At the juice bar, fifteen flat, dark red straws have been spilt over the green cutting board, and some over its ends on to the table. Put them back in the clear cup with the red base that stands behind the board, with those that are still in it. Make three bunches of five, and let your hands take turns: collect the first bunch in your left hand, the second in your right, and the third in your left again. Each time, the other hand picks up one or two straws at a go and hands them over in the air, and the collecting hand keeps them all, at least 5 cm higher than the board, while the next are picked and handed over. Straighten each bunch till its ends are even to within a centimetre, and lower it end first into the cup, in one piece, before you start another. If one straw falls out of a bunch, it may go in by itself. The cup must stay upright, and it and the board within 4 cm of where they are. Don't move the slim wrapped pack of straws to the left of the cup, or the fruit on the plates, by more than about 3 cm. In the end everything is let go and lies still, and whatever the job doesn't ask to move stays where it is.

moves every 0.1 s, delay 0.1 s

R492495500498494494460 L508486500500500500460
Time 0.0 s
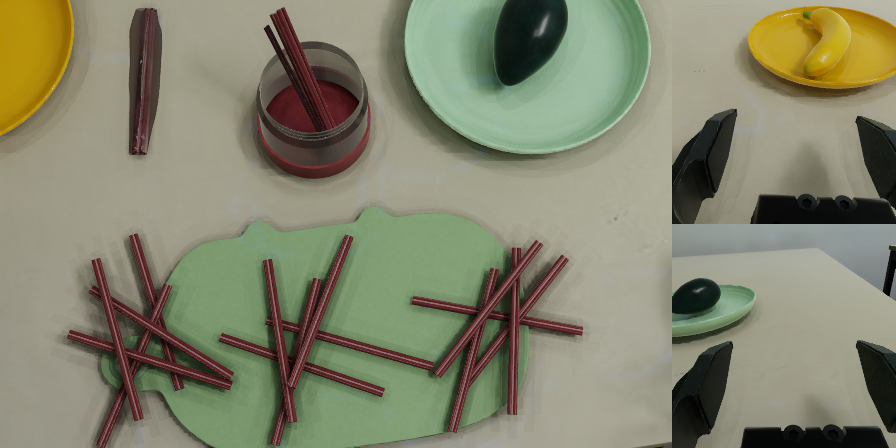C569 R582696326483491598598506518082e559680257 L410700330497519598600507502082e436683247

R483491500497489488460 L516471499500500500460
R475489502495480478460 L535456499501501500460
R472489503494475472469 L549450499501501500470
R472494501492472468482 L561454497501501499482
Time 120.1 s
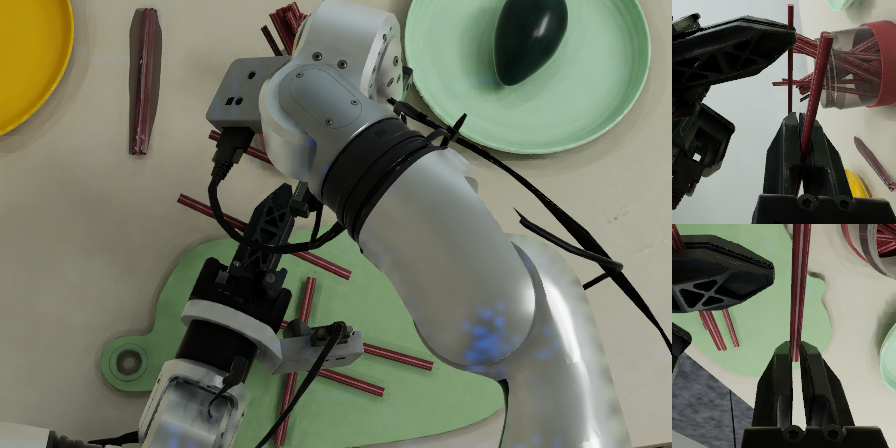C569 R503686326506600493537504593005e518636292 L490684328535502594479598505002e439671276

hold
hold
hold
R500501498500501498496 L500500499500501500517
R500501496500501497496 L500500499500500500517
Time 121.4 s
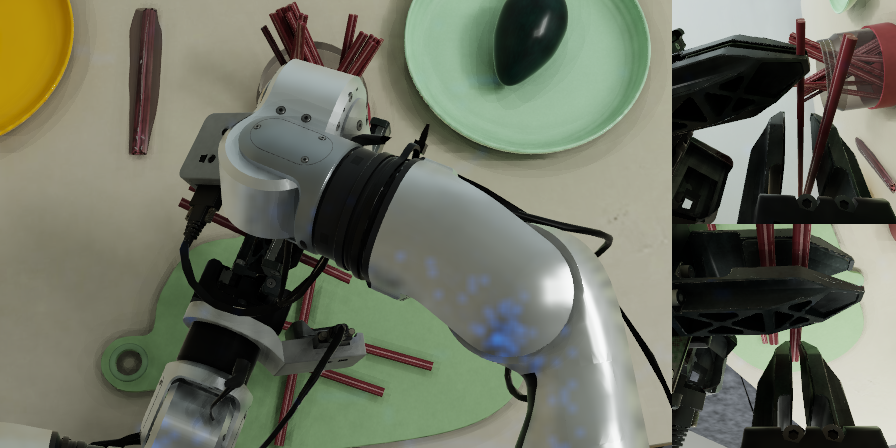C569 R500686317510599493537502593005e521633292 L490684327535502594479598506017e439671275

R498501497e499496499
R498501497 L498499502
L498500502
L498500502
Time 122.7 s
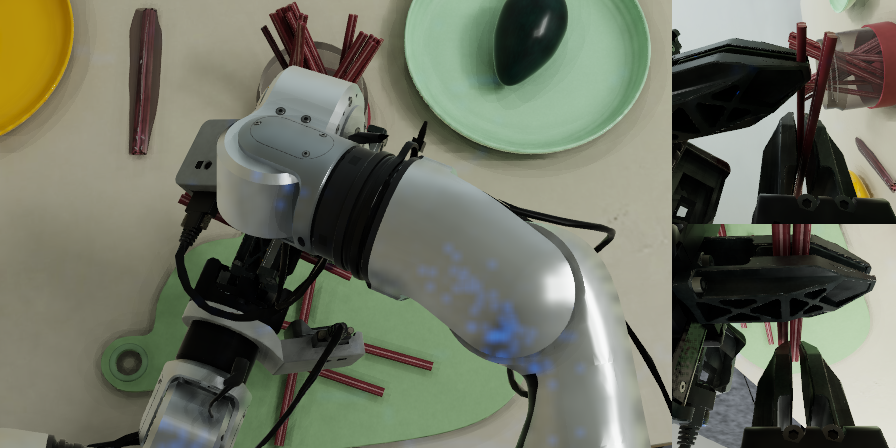C569 R499686316509599493537503593007e521632292 L490684328535502594479597506004e438671275

R501497500500501500505
R502496500
R507490497 L502500499
R512484495e512481496
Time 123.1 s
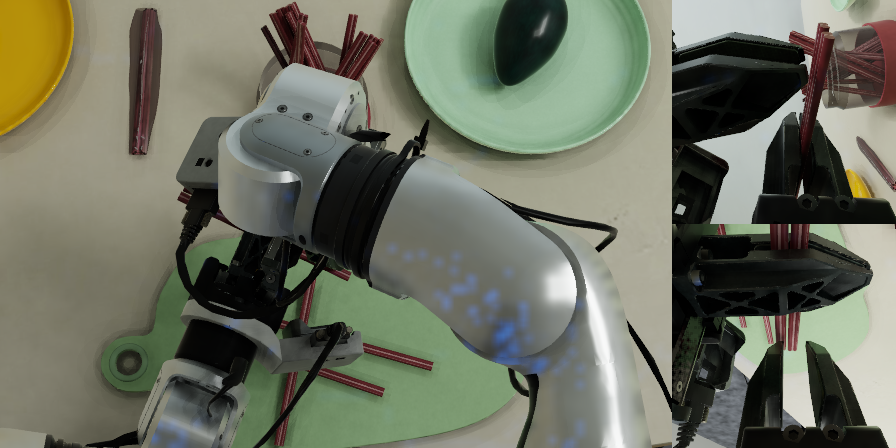C569 R500685316509599493538504592014e522630292 L490684328535502594478597506002e438671275

R508489495500489504500e519482497
R501498494498479508500
R495507496498467512500 L486500500e487500488
R491510497498461515500 L472500500e475494481
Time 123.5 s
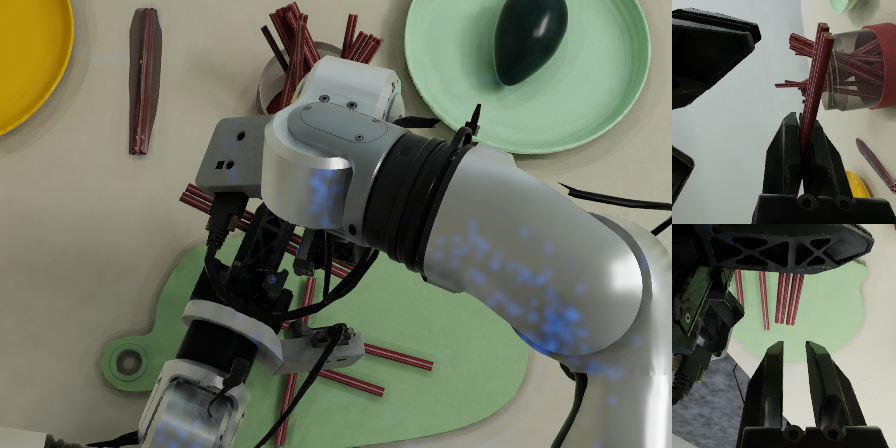C569 R502682315503600493525506597014e528626291 L490684328536503593478597505002e437671274

R491512499499457517500 L458497501
R490511500499456517500 L455493501502501498498
R490510500500456515500 L450497501
R490509501501455513500 L450496501500501497498
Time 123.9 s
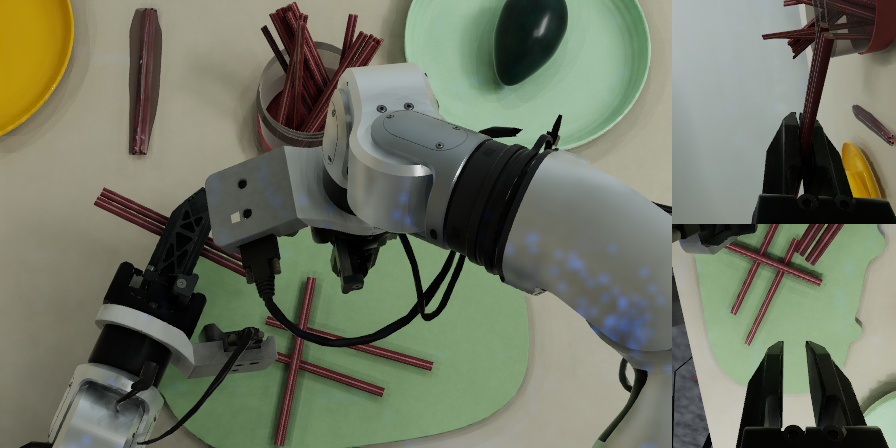C569 R500686314488598487475510596014e536629292 L473685327534503594476597506002e426665265

R492510502505455506500 L456497501500501497498
R493510503508455500500 L459499503
R493512502510455497500 L475501503
R494513503510456497500 L486501503
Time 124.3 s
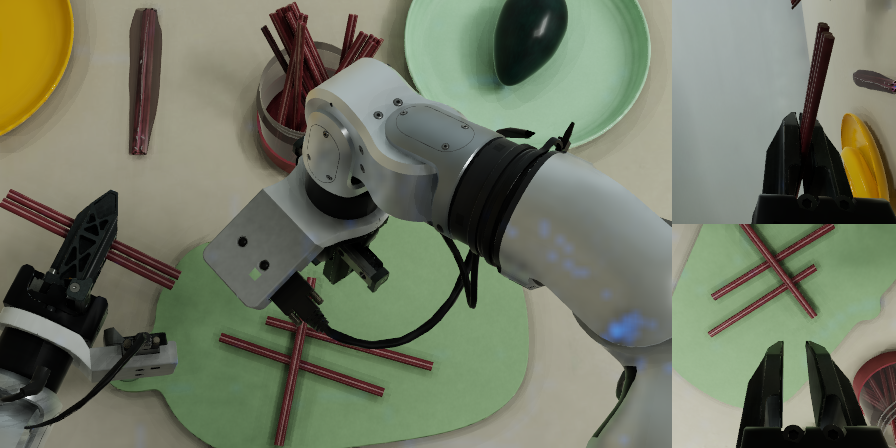C569 R496690315489598485429503570014e536634293 L459683327536501593479597507002e420656258

R495514503509459497500 L493502502
R495515502508463497500 L493502502
R496518502506473498500 L493502502
R496521502504482499500 L493502502
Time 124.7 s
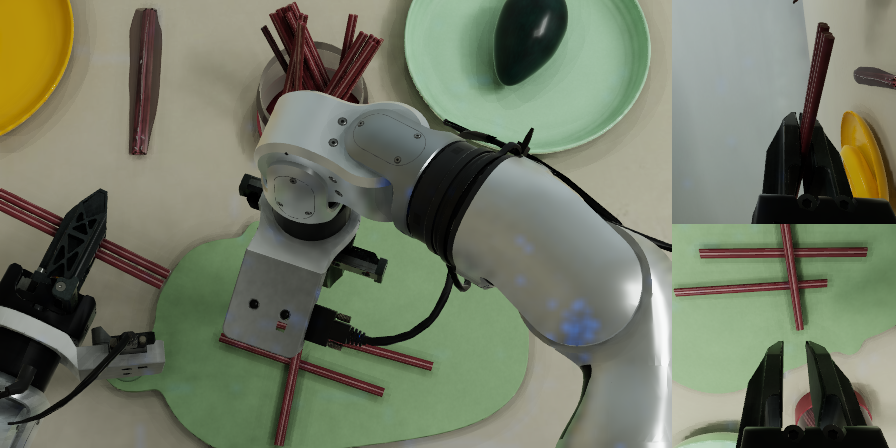C569 R494695315498600492405501530014e530638294 L458683327537501593480598507002e419655257

R498514502502491499500 L494502501
R500506502501496499500 L496501501
L498500501
hold
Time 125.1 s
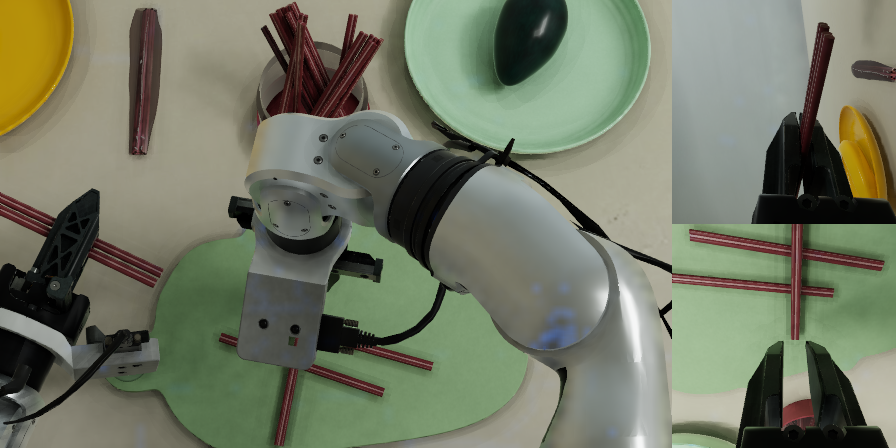C569 R493700316500600495402501518014e528641294 L457684327536502593479598506002e419655257

hold
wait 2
R499506499500500500505
R498513499500500500505
R499517500
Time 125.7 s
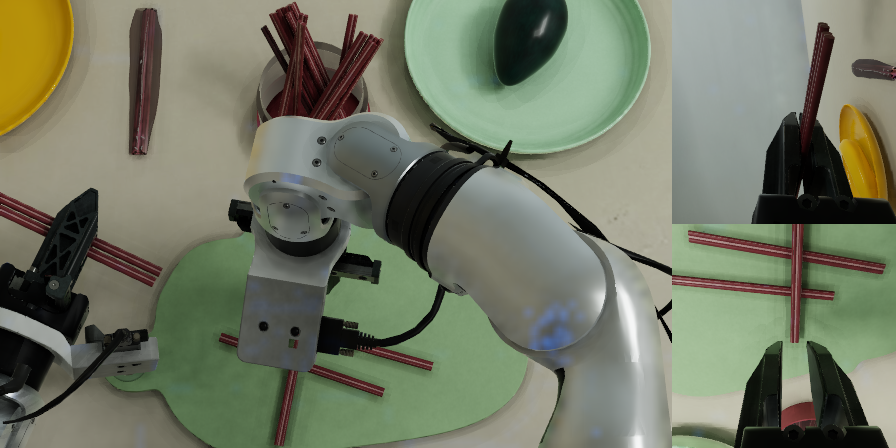C569 R493701315500600494402501518017e527641294 L457684327535502594479598506002e419655257

R500517501
R501513501
R500510501
R500505501
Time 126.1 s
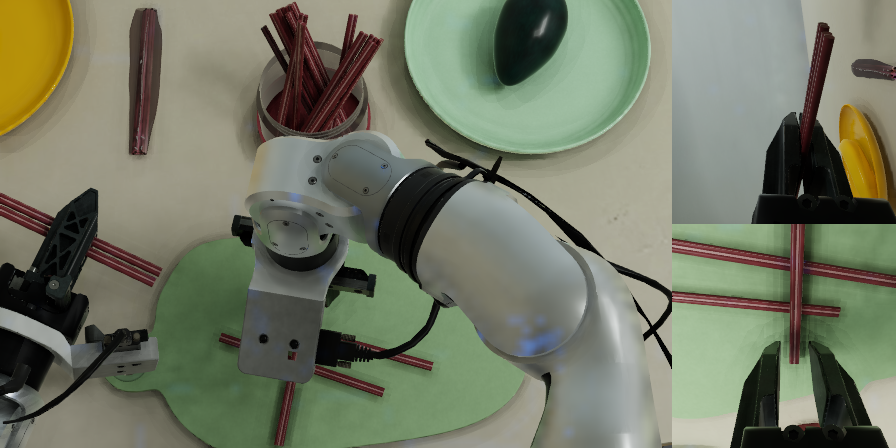C569 R493707315500600494402501518018e526645294 L457684327535502594479598506002e419655257

R500502501
R501501501501500500482
R501501500501500500482
R500501500500500500494
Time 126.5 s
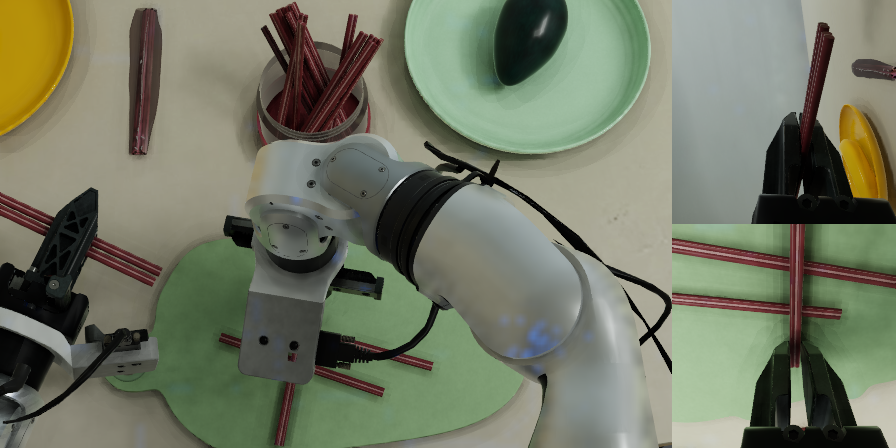C569 R493708315500600495402501518006e526645294 L457684327535502594479598506002e419655257

R500500500
R500493500
R501485499
R504474503499505501496
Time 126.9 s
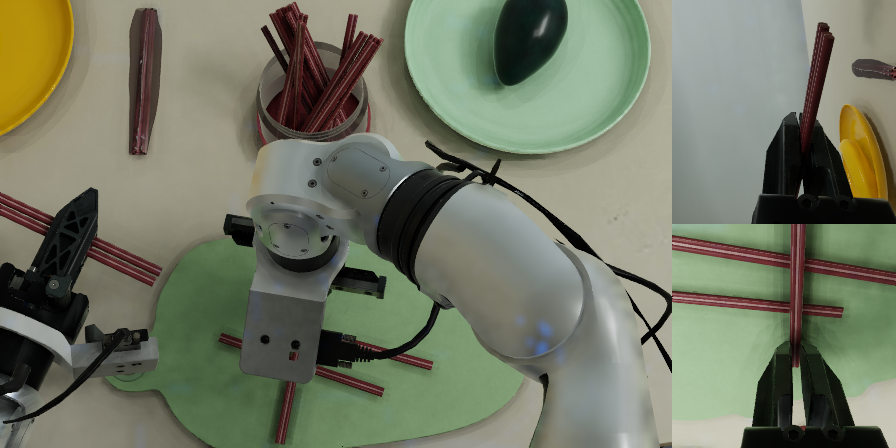C569 R493707316501600495402501518005e526644294 L457684327535502594479598506002e419655257

R507466508499510502496
R508470511498524504496
R508476510497535504496
R506482509497542504496
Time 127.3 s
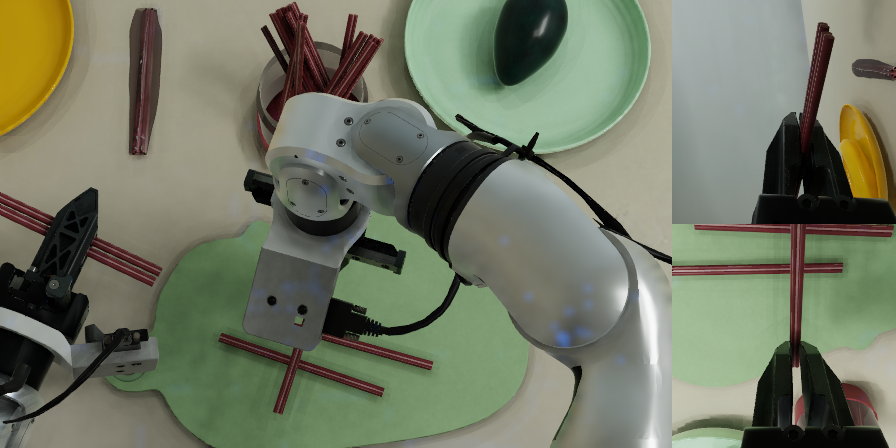C569 R497698319499600495406501535005e531639294 L457684327535502594479598506002e419655257

R505484509497544504496
R505486509497545504496
R505487509497545504496
R505487509498545504496
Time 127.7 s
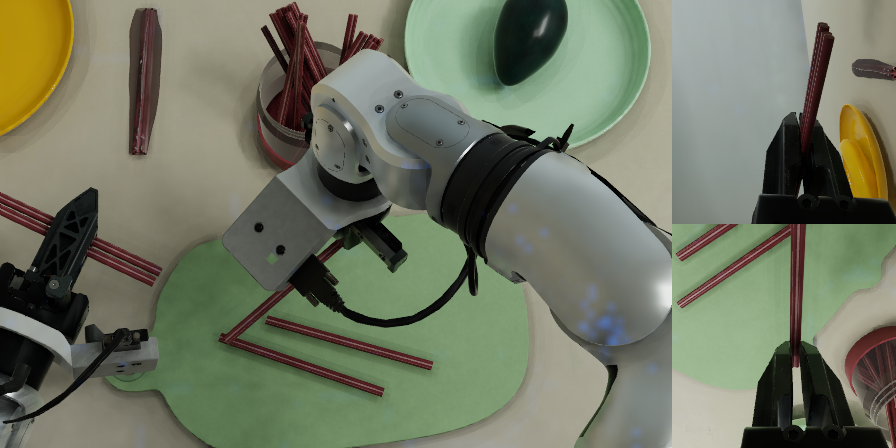C569 R501693322493600494437501578005e535636294 L457684327535502594479598506002e419655257

R505487508498545504496
R505488508498545504496e505499499 L511500499
R504488508498545504496e502501500 L522500499
R504488508498542504496 L537499498
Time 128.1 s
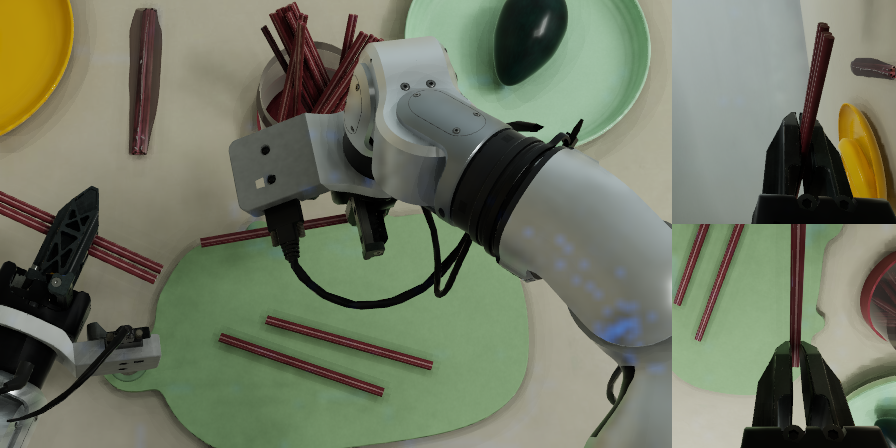C569 R503690325487599497486501599005e536635293 L458684328534502594478597506002e420657258

R503488506498539504496 L545499497
R498490502498530503496 L546499496
R495490499498522503496 L545499496
R495493498499512502496 L544499495
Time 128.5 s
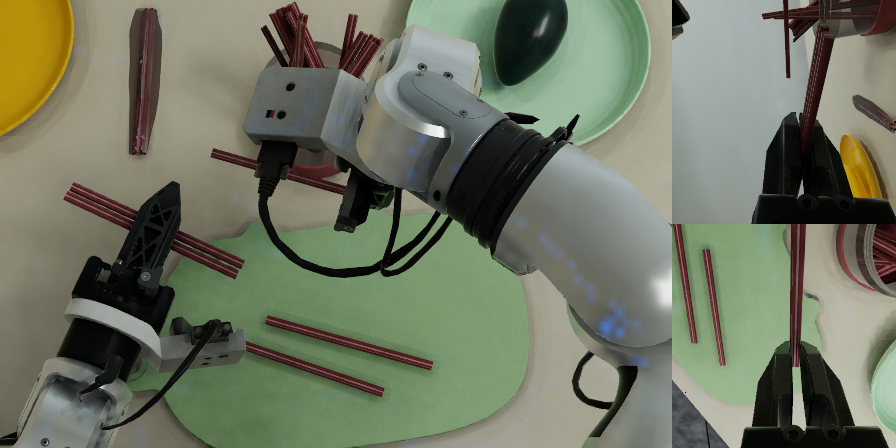C569 R504687327484599501529504596005e535635293 L472684328534502594479598505002e426665264

R497494500500505502496 L544498496
R497496500 L536499496
R497497500 L528501497
R497496501 L515501498
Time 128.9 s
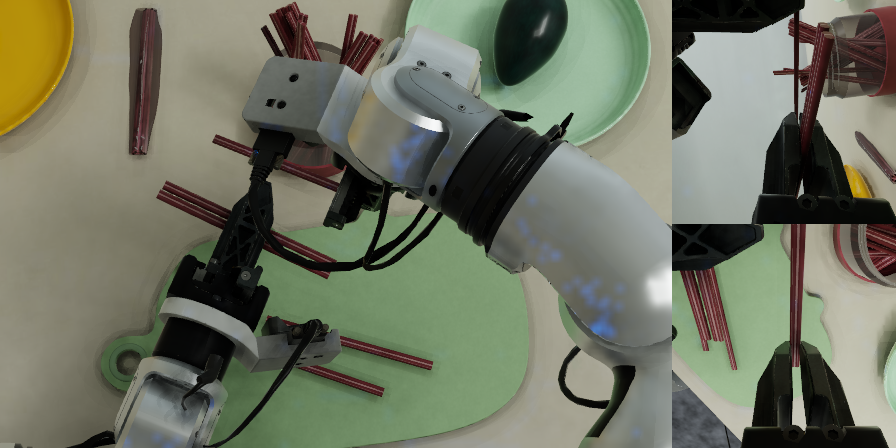C569 R503686326483599501536505593005e535635293 L487684328535502594479598505002e435671272

R498497501 L508500498
R499497501 L503499498
R498498501 L504497497
L505497497
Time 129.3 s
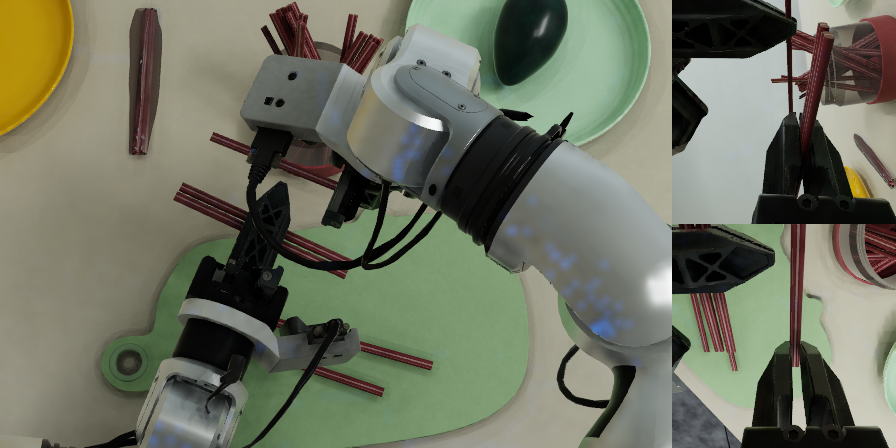C569 R503686327483598502536505593005e535635293 L489684328534503594478597505002e438672273

L505497497
L504498498
L503499498
L502499499
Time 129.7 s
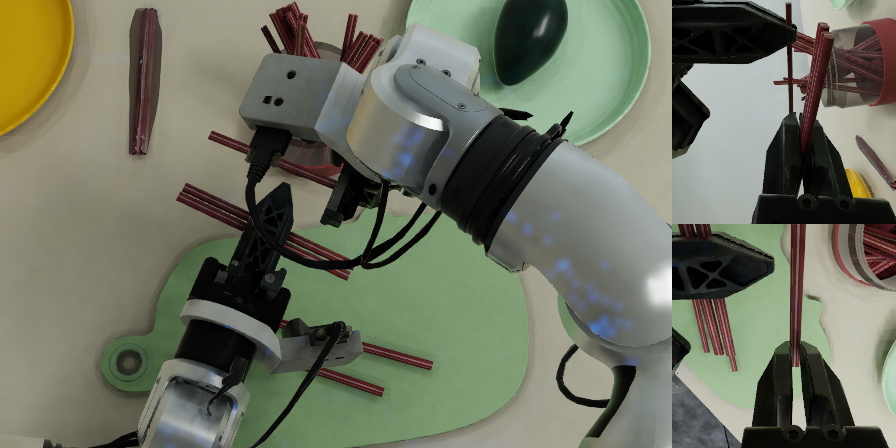C569 R503686327482598502536504593005e535635293 L490684328534502594478597506002e438672273

L502499499
L502499499
hold
Le499503496
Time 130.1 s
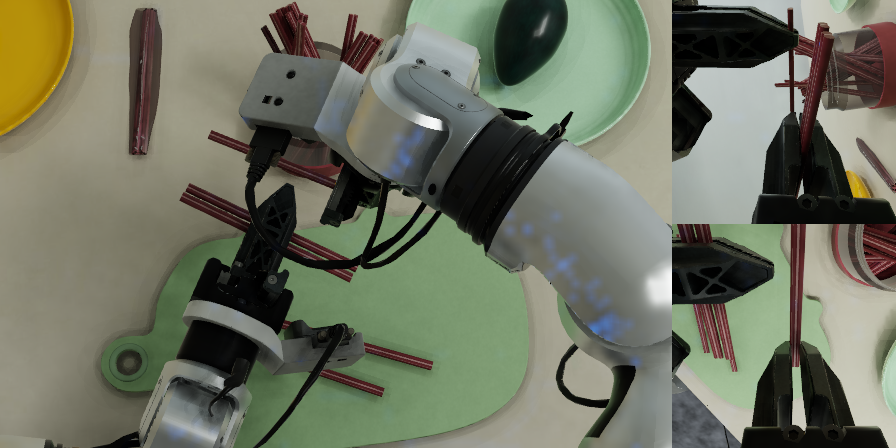C569 R503686327482598502536504593005e535635293 L490684328535502594478597506002e438673273

Le499503496
hold
L499500501
hold
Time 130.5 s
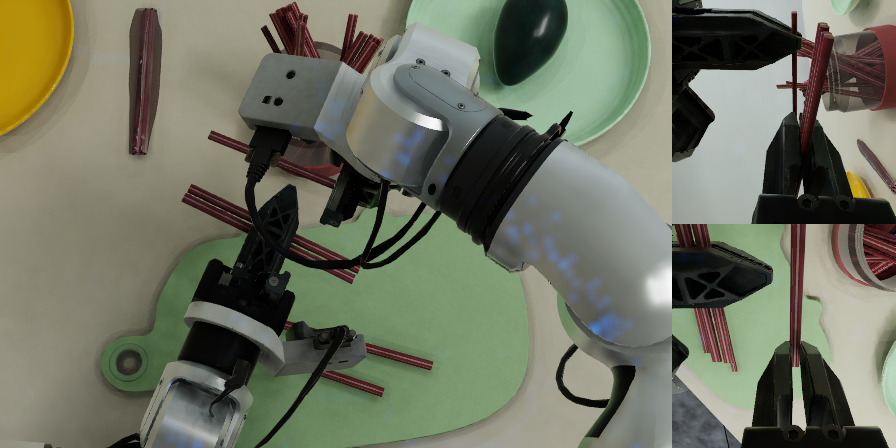C569 R503686327482598502536504593005e535635293 L491684327536502593479597507002e438673273

L498501501
R501501497500502499496 L499501501500500500517
R502502495501503499496 L499501500500500500517
R498502485 L498501500500500500512
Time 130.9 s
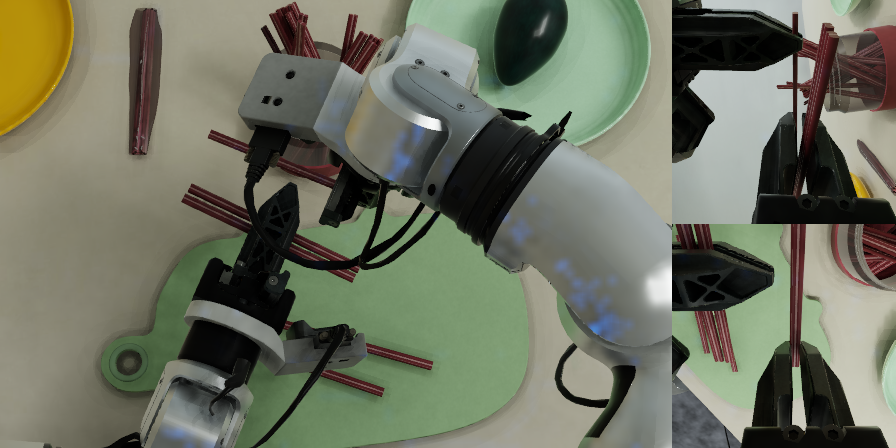C569 R503686326483598503537504593005e535635293 L491683327536502593479598506011e438673272

R494502478
R491501475
R491500477
R496499486
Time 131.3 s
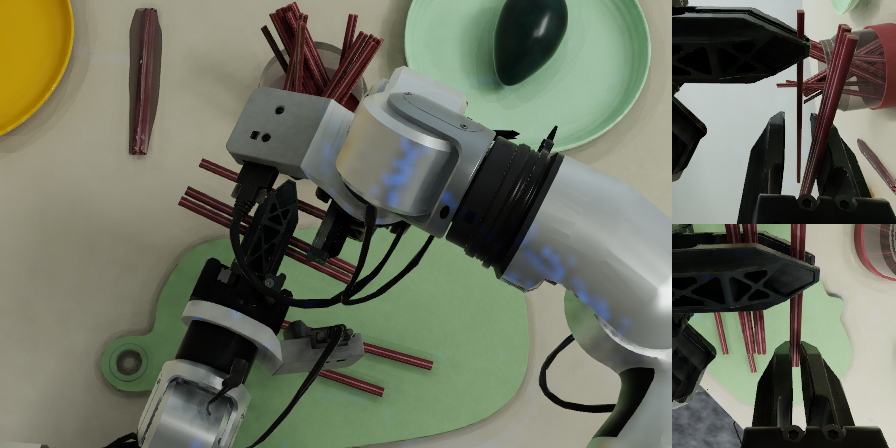C569 R501686320483599504539503592005e537637293 L490684328536501593479597507017e438673272

R498499493e501498500
R500500497e501495499
R500502498
R501503499
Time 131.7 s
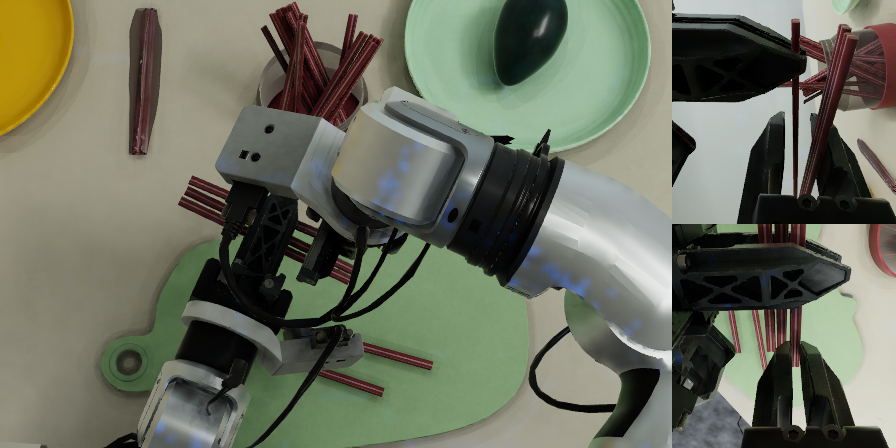C569 R500685317483598504538503592005e537637293 L490684328536501593479598507017e438673272

R501502500
hold
hold
hold
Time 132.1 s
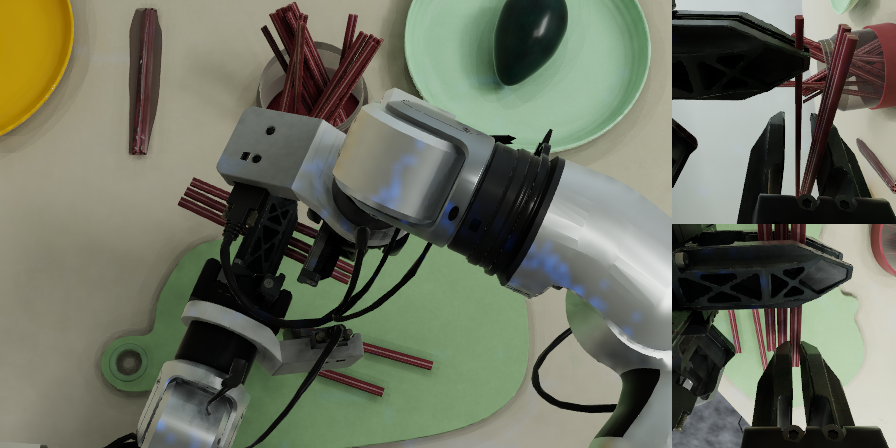C569 R500686317483599504538503592005e537637293 L490684328536502593479598506017e438673272

L501500500500500500491
R499501500 L501500500500500500491
R499500500499500500514 L500500500500500500494
R499500500500500500509
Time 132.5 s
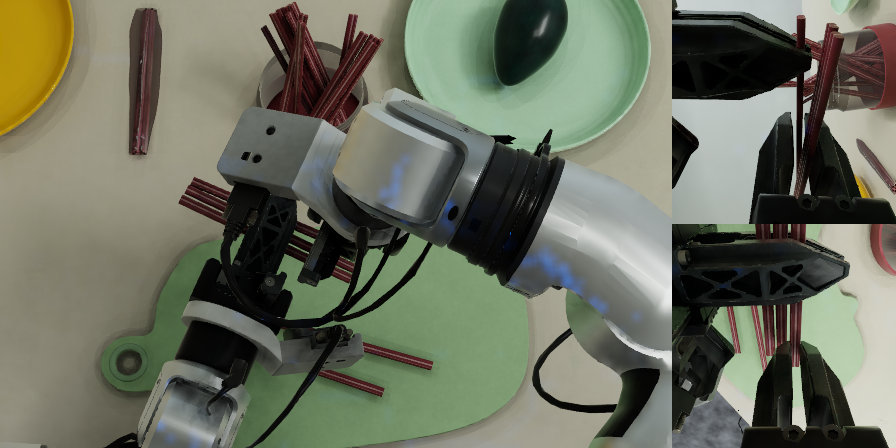C569 R500686317483599504538503592007e537637293 L490684328536502593479598506008e438673272

R500498500500500500505
R500496499e500487498
R506490497e506481495 L500500500500500500492
R511485494 L500500500500500500492
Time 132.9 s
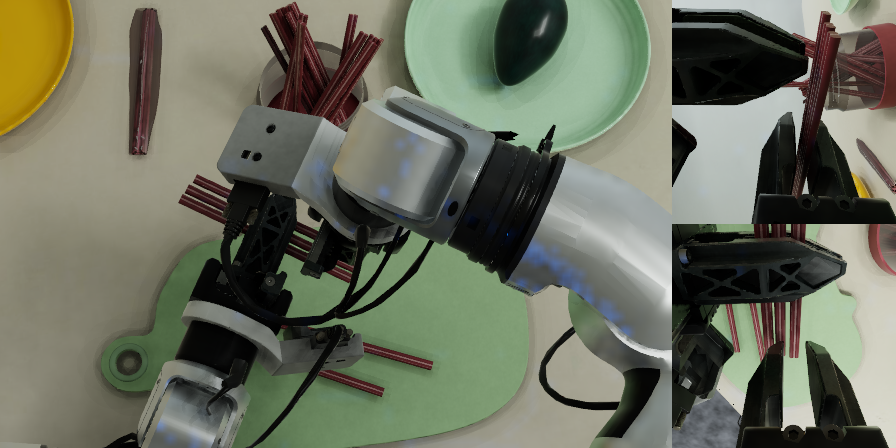C569 R500685318483599504538503592014e539635293 L490684328536502593479598506005e438673272

R520493484500499502500
R524499476501497504500
R523515470504494511500 L492500506499501498500
R518526469508491516500e556518466 L483500512497502496498
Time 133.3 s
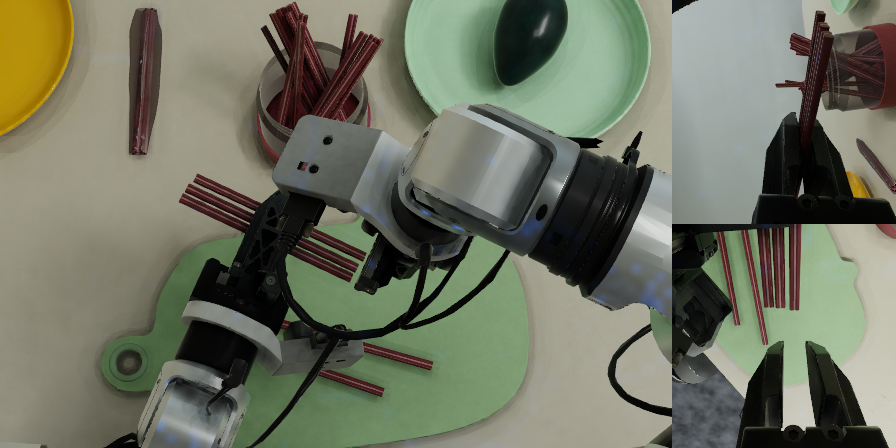C569 R509684313480598505539503592014e549633289 L490684328536502593479598506002e437673272

R508532473509490517500e546519465 L475500518494506488498
R500532477508489515500 L473498521491510481498
R496531486506492509500 L474498521493508483498
R497525495505495505500 L476496520495505487498
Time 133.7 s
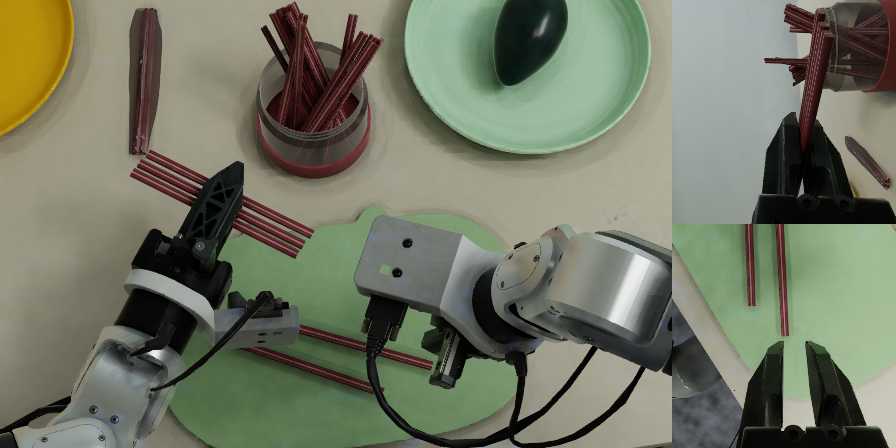C569 R515696304463593510532503595014e565640279 L480685333542503591491600501002e429668267

R496515498503497502500 L486498513498502493498
R498507500 L491498508499500497498
R499502500 L497497504
R499501499 L497497503
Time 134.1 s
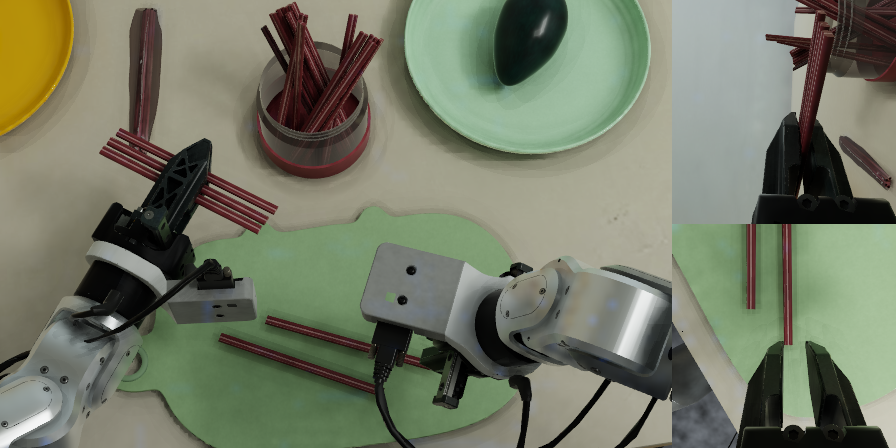C569 R515701303460591512529500596014e566644277 L476685337545503589499600497002e427665266

L497497503
L497498503
L497498503
L498499502
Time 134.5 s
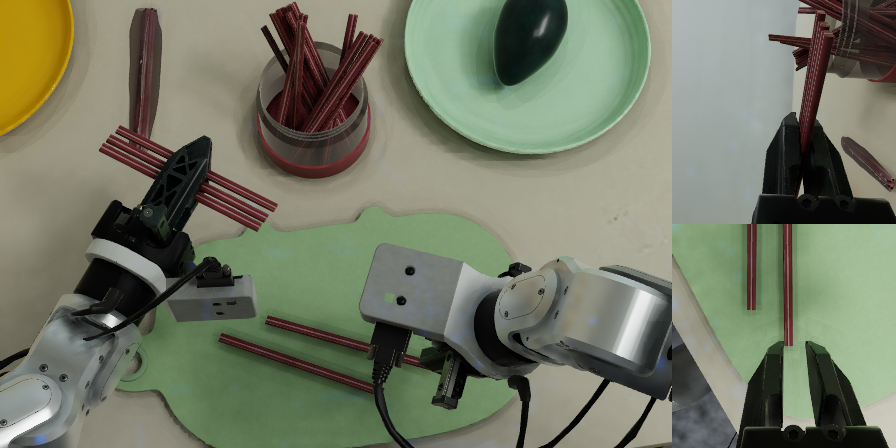C569 R514701303460591512529500596014e566644277 L476684337545502589500600498002e427665266

hold
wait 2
R498506500500500500505
R497512499500499500505
R496516501
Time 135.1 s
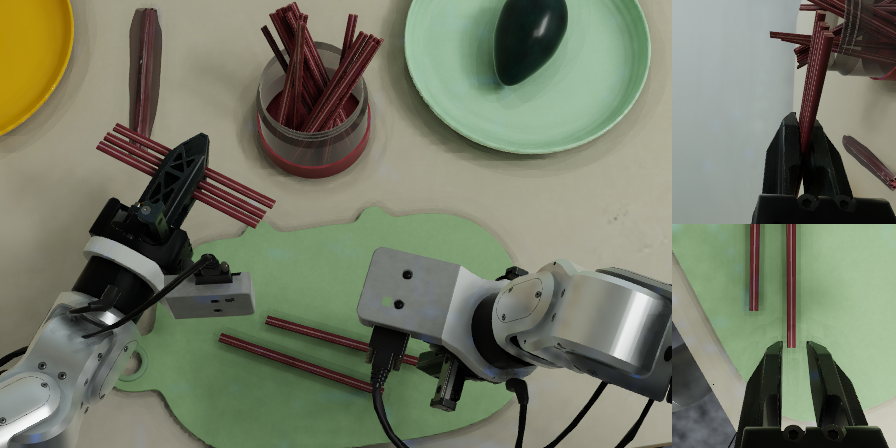C569 R513703302460591510527501596018e566645278 L475684337545502589500600498002e427665267

R498516503
R498514503
R499511503
R500505503
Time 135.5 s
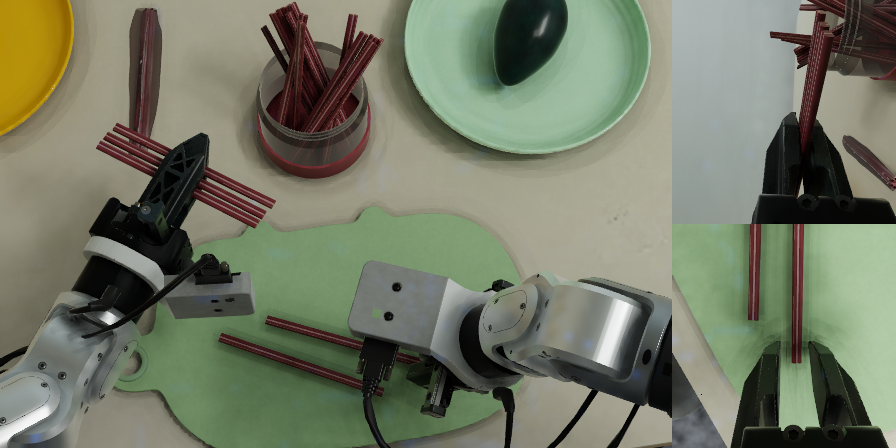C569 R513708303460591510527501596018e565648279 L475684337545502589500600498002e427665267

R501502502
R502502500499501500482
R502502500499501500482
R502502499499501499494
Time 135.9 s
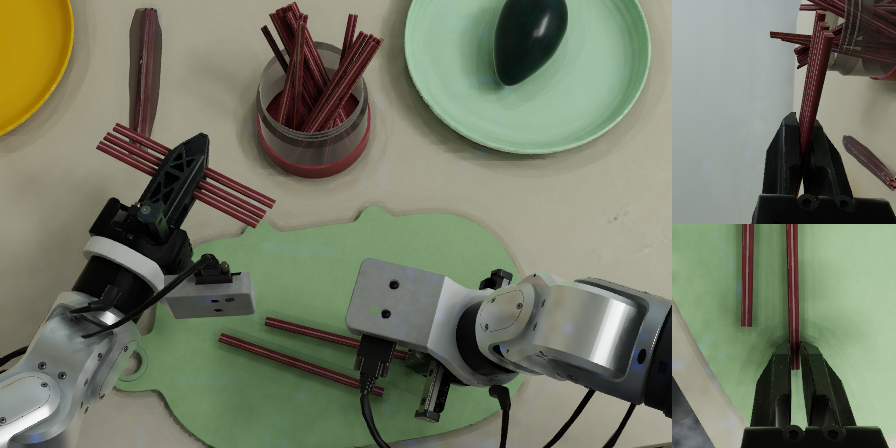C569 R512708304459591512528500596006e564648279 L475684337545502589500600498002e427665267

R502502499
R502494498
R502487498
R497474509
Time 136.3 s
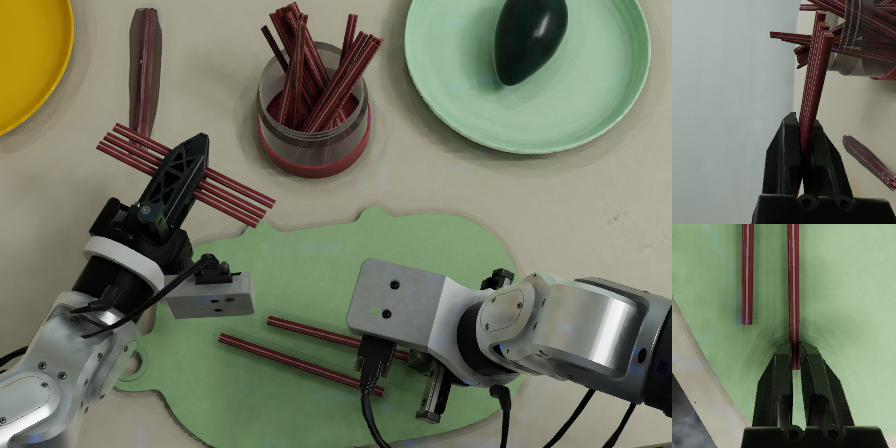C569 R513708303461591511528500596005e564648279 L475684337545502589500600498002e427665267

R489464523500501501496
R483462540498508499496
R480465550496514498496
R476467556495517497496
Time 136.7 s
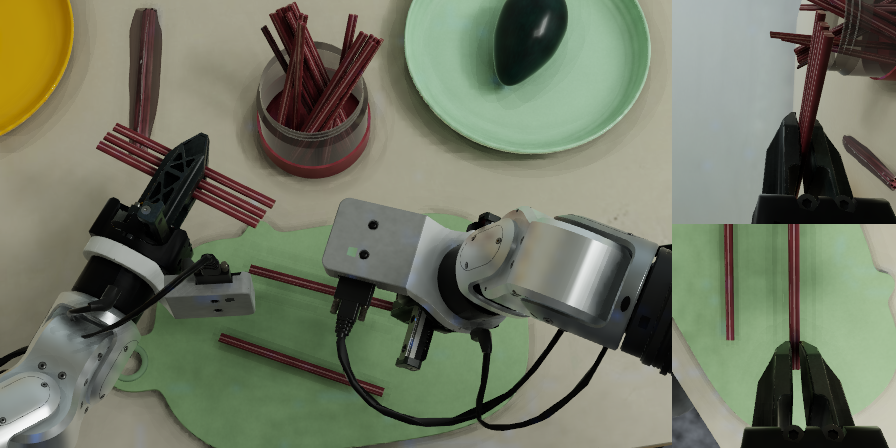C569 R508697312463592512530500595005e558642284 L475684337545502589500600498002e427665267

R476468559495517497496
R474472553497512498496
R476476550500509499496
R478483532502506500496
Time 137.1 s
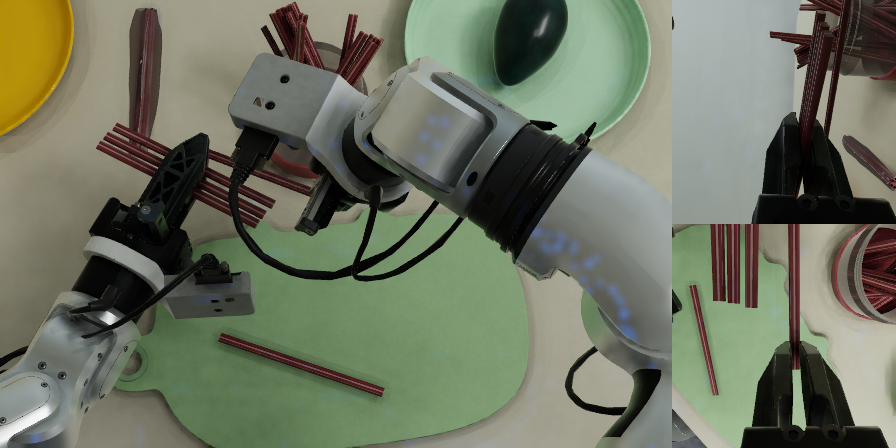C569 R495687329467594510542505591005e537636293 L475684337545502589500600498002e427665267

R479486518503505500496
R490490508502503500496
R497492505
R503494505
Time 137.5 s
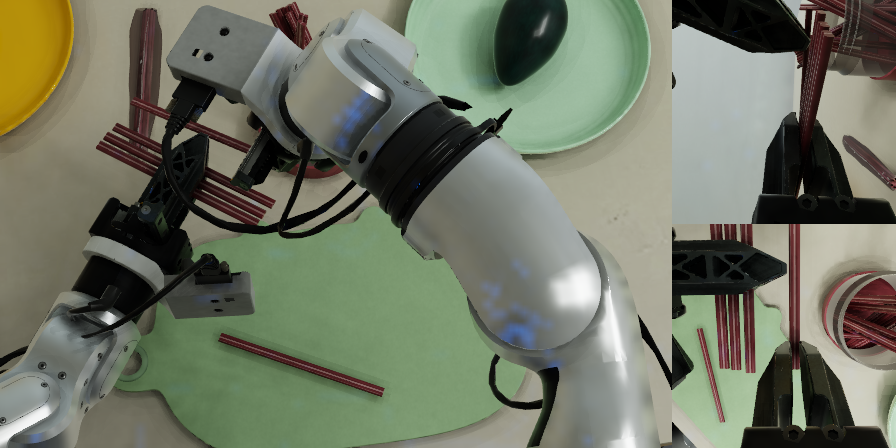C569 R487684334467594512546505589005e524635293 L475684337545502589500600498002e427665267

R501494504
R501494504
R502494504
R501496503
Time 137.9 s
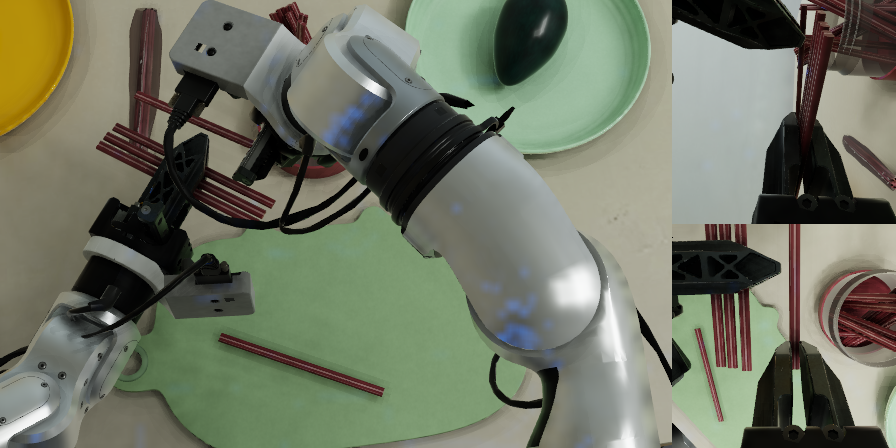C569 R487683334467594512546504589005e523635293 L475684337545502589500600498002e427665267

R501498502
R501499502
hold
hold
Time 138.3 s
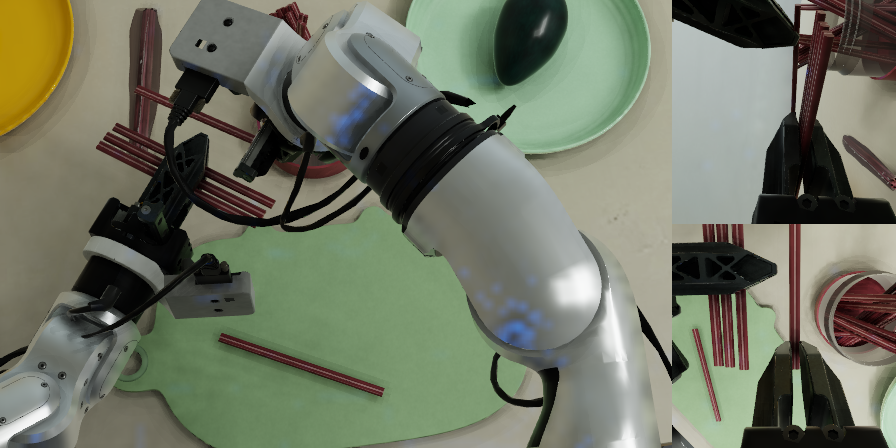C569 R488683335467594514546503589005e524634293 L475684337545502589500600498002e427665267

hold
hold
R499500498504500504496 L500500500500500500517
R498501496508500509496 L500500500500500500517
R491501485504499509496 L500500500500500500512
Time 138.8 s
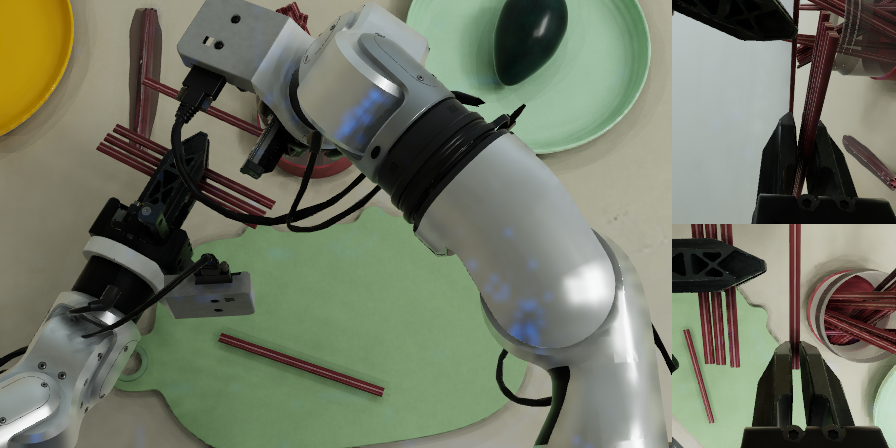C569 R490683336467592518547500588005e526635293 L475684337545502589500600498011e427665267

R481498477501497506496
R482497478499497503496
R487499481
R492499488
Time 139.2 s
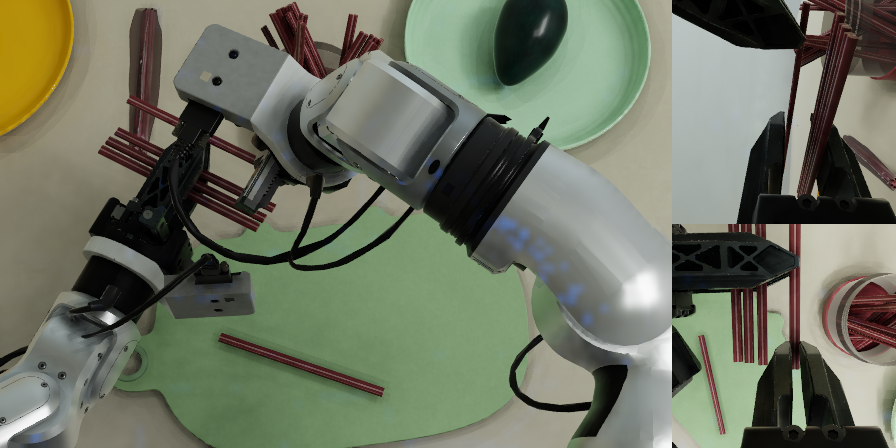C569 R486683331462590521546499589005e533637294 L475684337545502589500600498018e427665267

R494499492
R497499496
R497500497
R497500496
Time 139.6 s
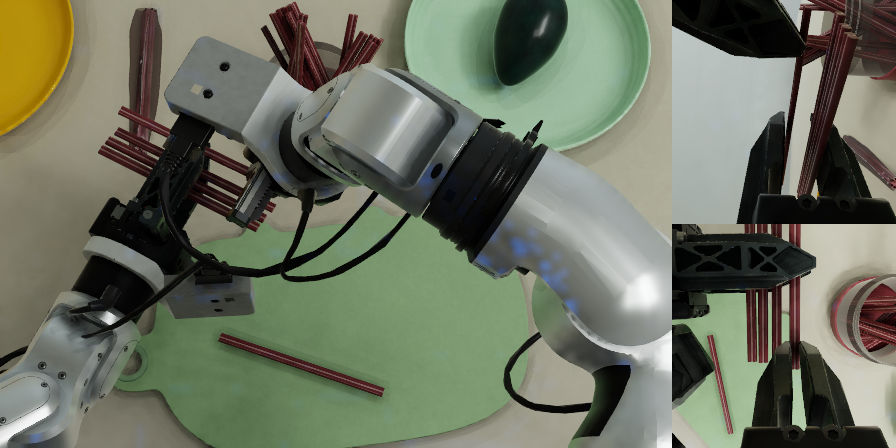C569 R485683329462590520546499589005e533637294 L475684337545502589500600498018e427665267

R497500497
R497500497
hold
hold
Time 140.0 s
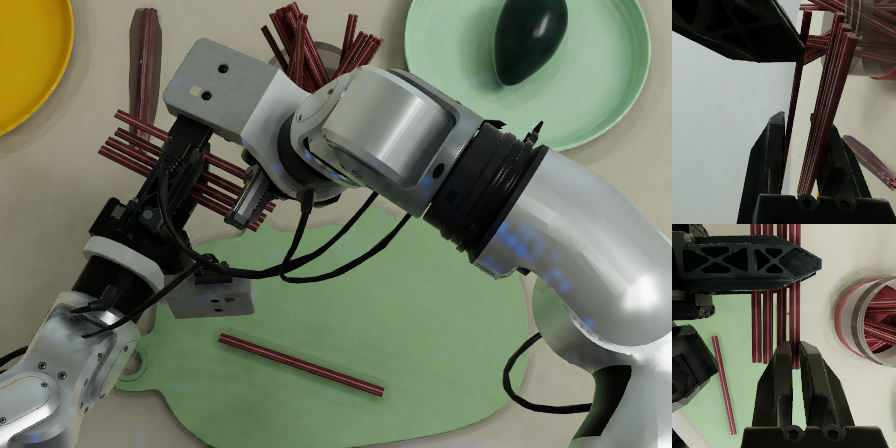C569 R485683328460590519545501589005e533638294 L475684337545502589500600498018e427665267

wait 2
R499498500
R498497501
R498497501 L500500500500501500489
R499498502 L500500500500500500489
R500498502 L499501500500500500494
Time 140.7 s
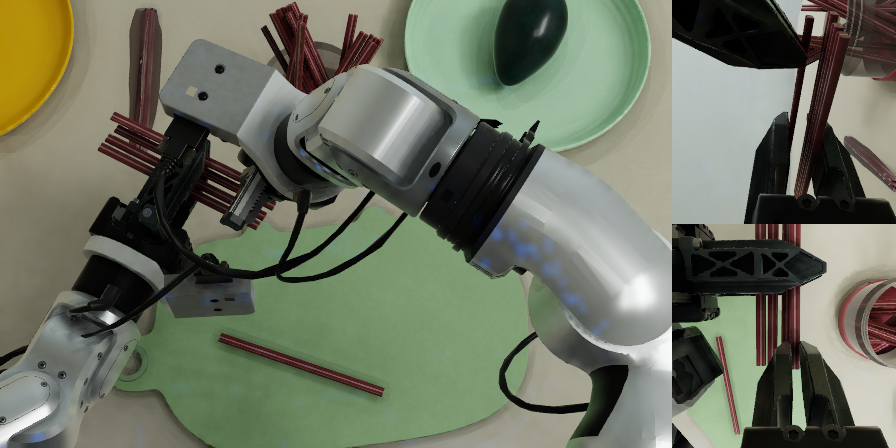C569 R484683328460590518545502589005e533637294 L476683337545501589500600499009e427665267

R499497502 L498503500
R498498502 L499503500
R499498502 L499503500
R499498502502500500514 L499503499499500500494
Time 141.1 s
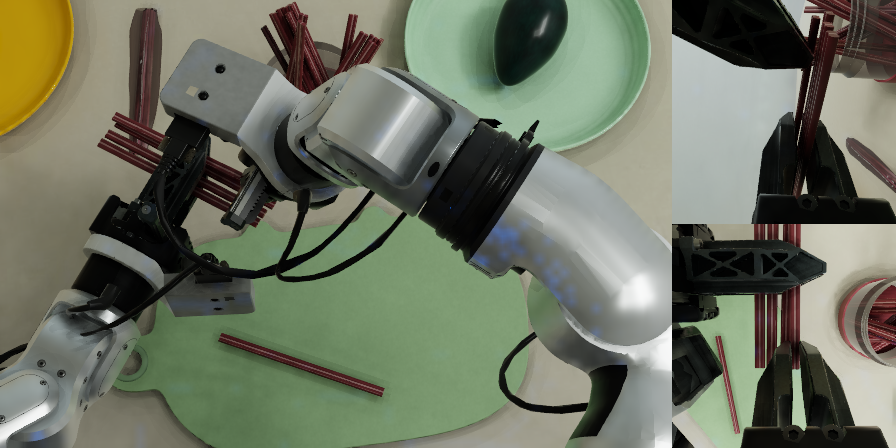C569 R484683328461590518546502589005e533637294 L476683337545500589500600499006e427665267

R499497501502500500509 L500502499499500500494
R501496501501501500505 L500501499499500500495
R502497499 L501497500501500500495
R508490495 L502497500501501500495
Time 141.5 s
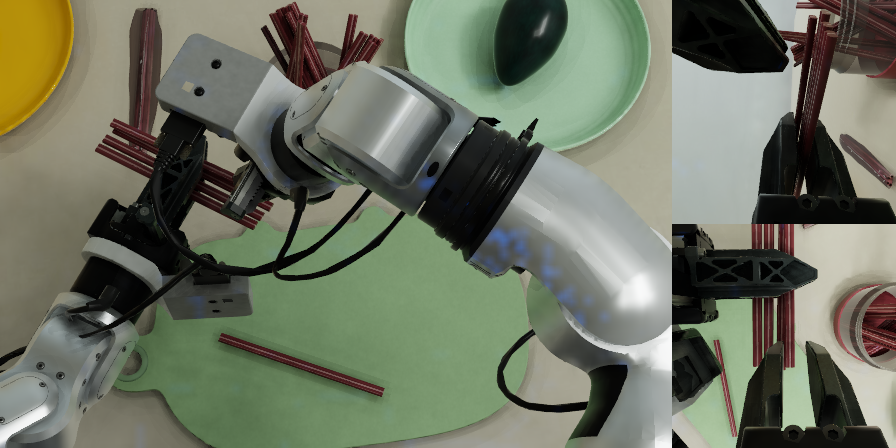C569 R484681329460589520545500589014e533637294 L475685337544503590500600497005e427665266

R513484492 L502497500
R523492475499499500500 L502497500
R529503459498497499500
R531522443498493499500e551519484
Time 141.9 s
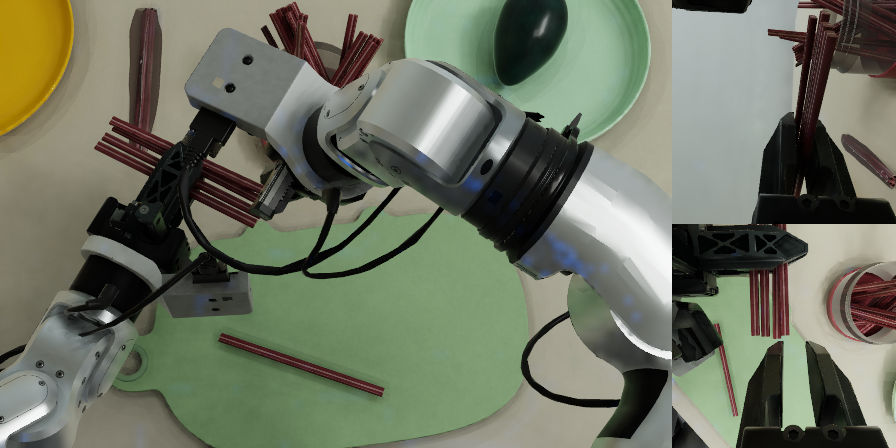C569 R491678326461589521547500588014e540636292 L475684337545502589499600498005e427665267

R528533437498489499500e549521478
R522542439498488499500
R517546444498488499500
R510541461500491500500
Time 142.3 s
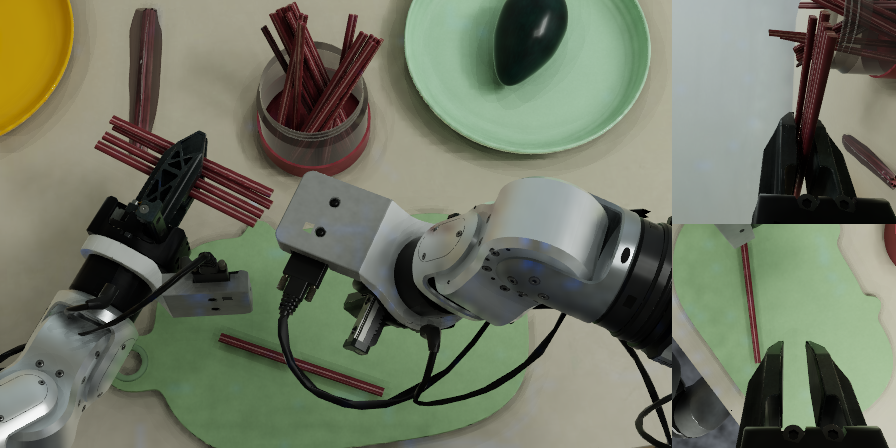C569 R503692304460591514538502593014e557645285 L475684338545502589499600498005e427665267

R506537476501495500500
R501522489
R502511495
R501505497
